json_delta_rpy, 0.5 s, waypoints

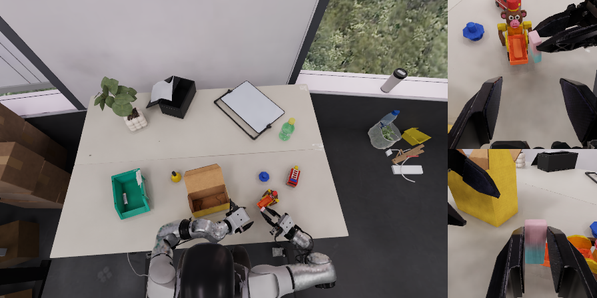R 229 -197 89, 69 71 -10, 72 -70 1, 19. L 211 -126 103, 39 -72 -58, -88 -47 -1, 54. Camera 69 -32 1002, 43 -1 -90, -2 -100 0

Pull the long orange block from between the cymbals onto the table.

{"right": {"position": {"x": 10.7, "y": -21.5, "z": 16.7}, "rotation": {"roll": 2.6, "pitch": -1.6, "yaw": -7.3}, "grip": 0.00}, "left": {"position": {"x": 16.8, "y": -20.2, "z": -32.6}, "rotation": {"roll": 0.5, "pitch": 0.3, "yaw": 5.0}, "grip": 0.66}}
